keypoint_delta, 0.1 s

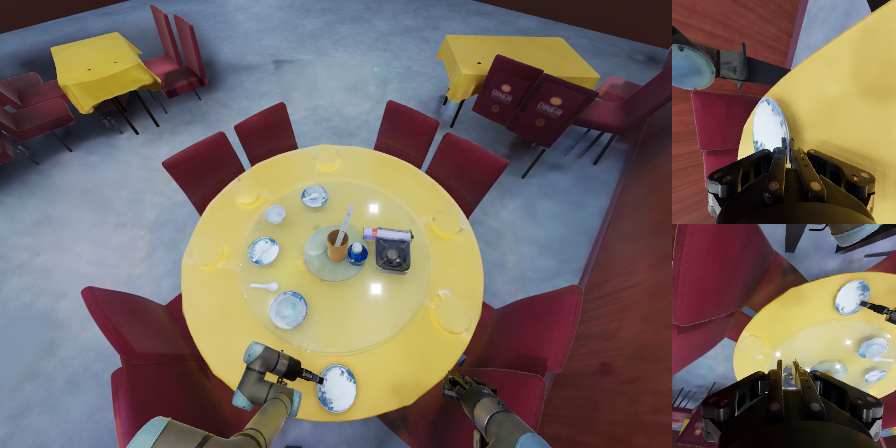R 330 818 39, 2 89 46, -100 0 5, 19. L -62 1200 44, 77 59 -25, -56 81 19, 5. Camera 1224, 0 83 55, 100 0 0

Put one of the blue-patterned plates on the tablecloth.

R500500500504500500495500500 L500500500503496499497504501
